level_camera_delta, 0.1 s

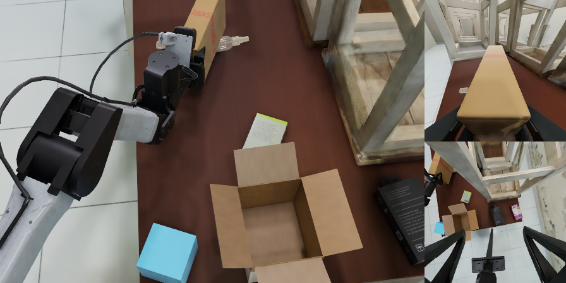R 360 354 273, 1 88 48, 100 0 -2, 98. L -56 716 655, 28 19 94, 96 -5 -28, 46. Camera 850, -1 86 51, 100 1 0

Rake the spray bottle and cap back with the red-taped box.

R500500500 L491499466492495501454
